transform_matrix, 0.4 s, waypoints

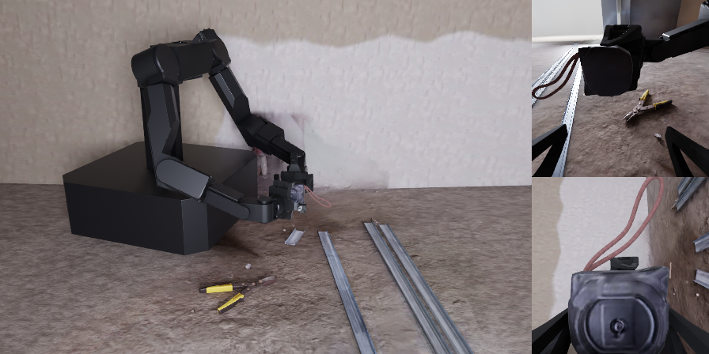R 461 -145 259, 22 98 -4, 1 -4 -100, 81. L 430 -41 233, 16 -98 -10, -99 -16 -5, 99. Camera 904 -1604 878, -32 88 -34, 94 34 0
right matrix: 0.976 0.015 0.215 0.461 -0.214 -0.041 0.976 -0.145 0.023 -0.999 -0.037 0.259; gripper: 0.081
left matrix: -0.030 -0.986 0.164 0.430 -0.103 -0.160 -0.982 -0.041 0.994 -0.047 -0.097 0.233; gripper: 0.099

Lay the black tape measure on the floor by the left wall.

right matrix: 0.980 0.015 0.199 0.457 -0.198 -0.044 0.979 -0.125 0.024 -0.999 -0.040 0.258; gripper: 0.041
left matrix: -0.027 -0.984 0.177 0.443 0.013 -0.177 -0.984 -0.047 1.000 -0.025 0.018 0.244; gripper: 0.100
